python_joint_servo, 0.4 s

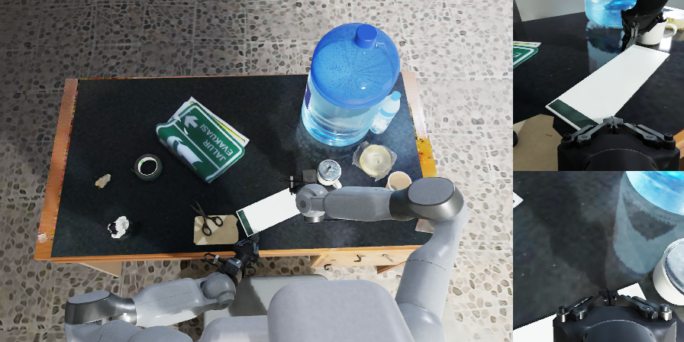R joints 18 60 -97 89 131 4 43, 550 -113 9, 49 4 -87, 6 -100 -1, 0. L joints 37 -43 59 -103 -49 -3 -39, 371 35 7, 73 -43 -53, -50 -86 1, 0. Camera 71 51 1381, 36 -1 -93, -3 -100 0
right.servo_j([0.312, 1.054, -1.691, 1.549, 2.284, 0.065, 0.746])
right.gripper.move(0.000)
left.servo_j([0.648, -0.753, 1.035, -1.799, -0.848, -0.051, -0.677])
left.gripper.move(0.000)

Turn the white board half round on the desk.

right.servo_j([0.319, 1.001, -1.715, 1.606, 2.257, 0.086, 0.742])
left.servo_j([0.631, -0.739, 1.007, -1.775, -0.888, -0.058, -0.657])
